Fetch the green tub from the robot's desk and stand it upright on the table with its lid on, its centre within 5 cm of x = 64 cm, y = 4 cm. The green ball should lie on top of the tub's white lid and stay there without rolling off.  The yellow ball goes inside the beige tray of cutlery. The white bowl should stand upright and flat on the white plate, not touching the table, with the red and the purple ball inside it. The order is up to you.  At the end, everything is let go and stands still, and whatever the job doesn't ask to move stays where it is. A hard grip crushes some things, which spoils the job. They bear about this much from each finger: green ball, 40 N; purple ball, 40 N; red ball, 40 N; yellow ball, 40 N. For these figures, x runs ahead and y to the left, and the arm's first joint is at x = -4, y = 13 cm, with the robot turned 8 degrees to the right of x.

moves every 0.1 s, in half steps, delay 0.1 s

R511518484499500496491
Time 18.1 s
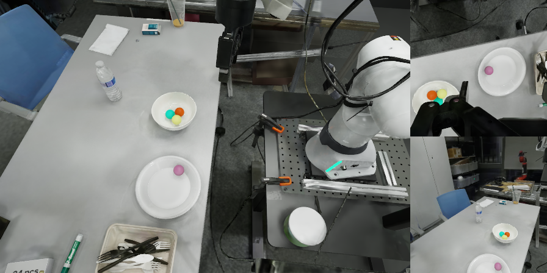C560 R515602350496597475473475407088e634521340

R521536471500502490492
R530556454499502486494
R536566442499504483500
R537570434498506481500
R525548451500506487500
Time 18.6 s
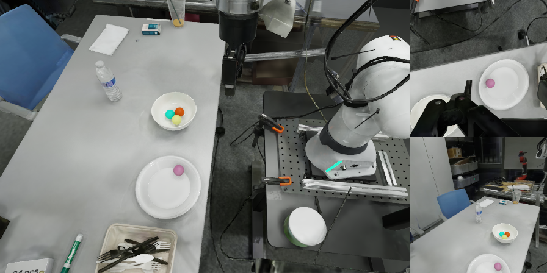C560 R521611344505597475471478407080e633521339

R524548452499506488507
R524552449499506488507
R528562441498506484505
R521550451499506488500
R522552450500506487500
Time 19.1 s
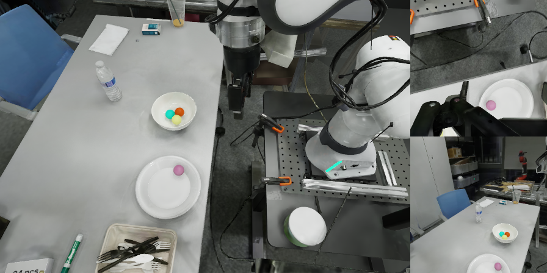C560 R526620336513596475469480407087e631520339

R524556446499508486500
R529562440498508484500
R522550450499506488500
R524552452500506487500
R525556448500506487500
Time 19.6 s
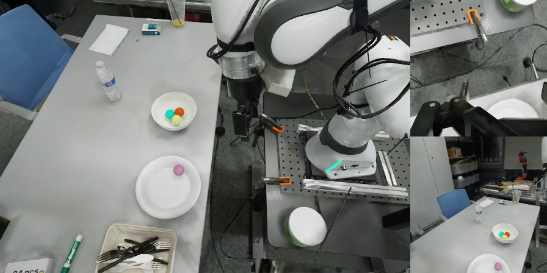C560 R532631328522594475466483408087e627519339

R529564440501508484500
R522552450500506487500
R525554451499506486500
R525556448499506486500
R531564441499508483500
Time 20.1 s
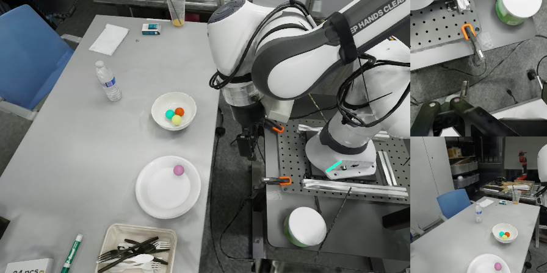C560 R538641320530592474463486408087e620517339

R524552452502506486500
R527554449502506486500
R526558445501506484500
R531564438499508483500
R524552452502506486500
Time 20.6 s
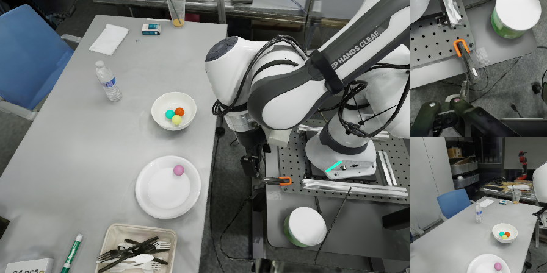C560 R544652310540588473460490409087e609516338

R525556451501506484500
R527558447501506484500
R529564440501508482500
R522552450502506486500
R521554451502506486500
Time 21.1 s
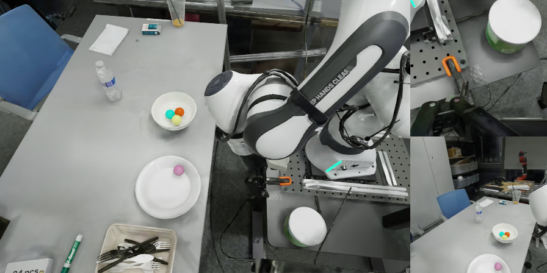C560 R550661303547584472458493409087e598516336

R518550451502506486500
R515546451500506487500
R512542453500506487500
R508536458501506489500
R505530464501506492500
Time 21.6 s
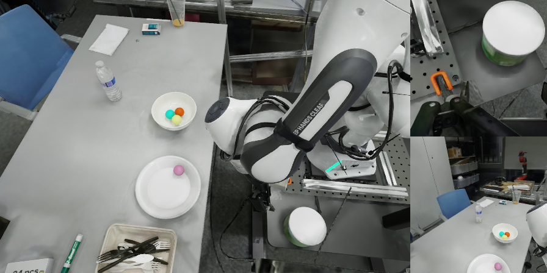C560 R555670296553580472457497410087e586519333

R502524466501506494500
R500520470501504494500
R499516473501504494500
R499516473501504494500
R499516473502504496500
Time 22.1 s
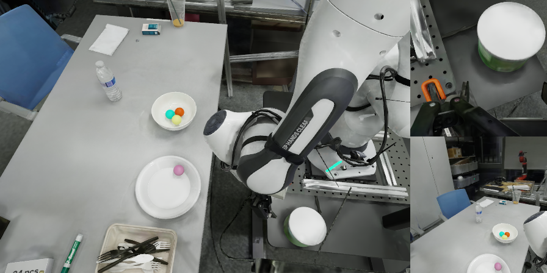C560 R557674293556577471456499410087e579521330

R501514474
R499510478
R495506481
R493502485
R492500486
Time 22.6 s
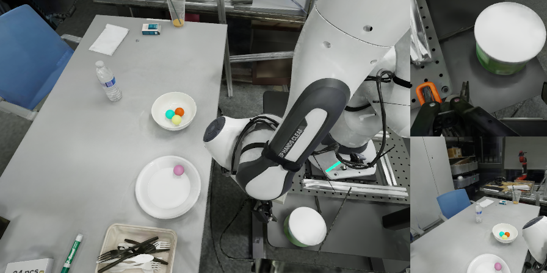C560 R558676292558577472457499410087e576522329

R492500486
R493500485
R495500486
R495500486
R495500486
R495500486
R495500486
R496500488
R497500492
R498500497
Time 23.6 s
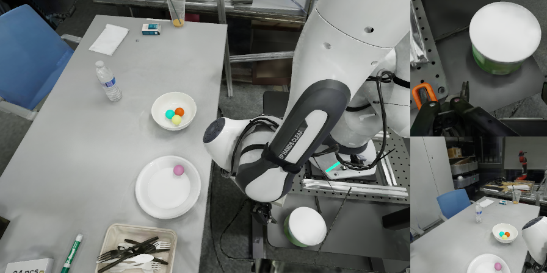C560 R557676290557577471455500411087e576522329

hold
hold
hold
R512514493
R523528485
R539542478
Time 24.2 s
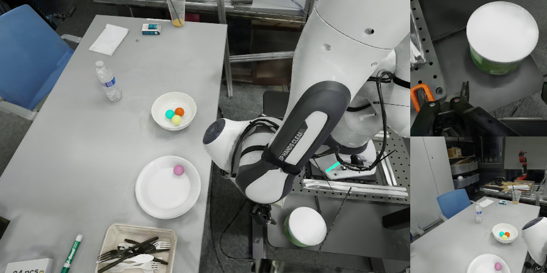C560 R557677289557577471454500411087e575522328

R549550478
R546544485
R541536488
R536526490
R528516497
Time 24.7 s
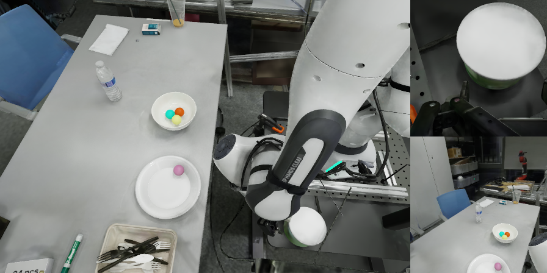C560 R564684284557577471453502412087e570525325

R526510498
R524504499
R524502499
R526502501497496502500
R526500501497496502500
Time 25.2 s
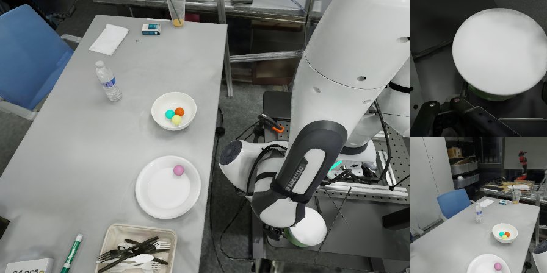C560 R567686282557577471453502412087e569526323

R526500501497496502500
R522498503497496502500
R516498505497496502500
R512498506497496502500
R509498508497494502500
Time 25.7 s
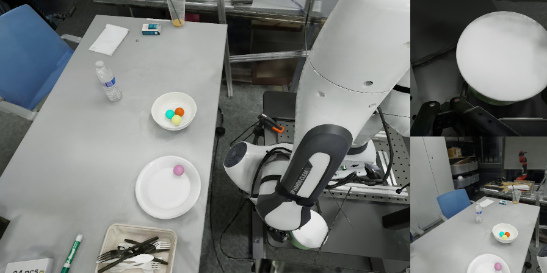C560 R570686281558576471453502412087e569526322

R509498508495494504500
R509498508495494504500
R509498508497496502500
R509498508
R509498508
R509498508
R509498508
R506498508
